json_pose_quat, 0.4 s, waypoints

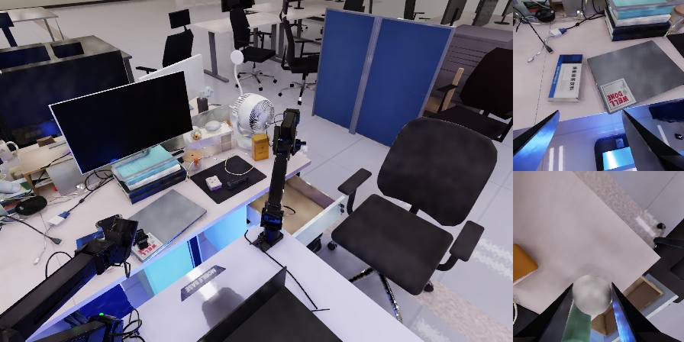R 308 -724 272, 8 -11 -99, -77 -64 1, 50. L 216 164 367, 73 -11 -67, -16 -99 -1, 86. Camera -497 217 1124, 59 -52 -62, -67 -75 0
{"right": {"position": [0.308, -0.724, 0.272], "rotation": [0.031, 0.904, -0.423, 0.058], "gripper": 0.050}, "left": {"position": [0.216, 0.164, 0.367], "rotation": [0.025, 0.911, -0.075, 0.404], "gripper": 0.086}}

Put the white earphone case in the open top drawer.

{"right": {"position": [0.302, -0.725, 0.293], "rotation": [0.036, 0.903, -0.424, 0.070], "gripper": 0.028}, "left": {"position": [0.216, 0.165, 0.367], "rotation": [0.026, 0.911, -0.074, 0.404], "gripper": 0.087}}
